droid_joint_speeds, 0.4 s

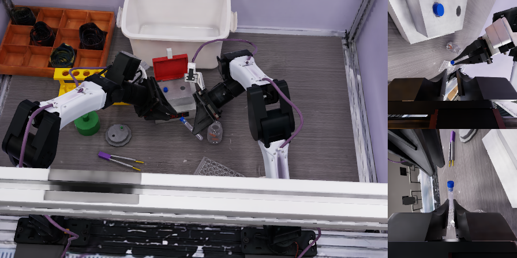R joints 17 131 102 -81 -61 -53, 296 -67 96, -43 78 -45, 63 -10 -77, 10. L joints -28 101 69 -21 30 -58, 319 9 138, 24 -69 -68, 23 -64 73, 25. Camera -391 -88 1284, 50 2 -87, 5 -100 0

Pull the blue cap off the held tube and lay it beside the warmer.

[0.00, 0.00, 0.00, 0.00, 0.00, 0.00, 1.00, 0.00, 0.00, -0.01, 0.01, 0.00, 0.00, 0.70]
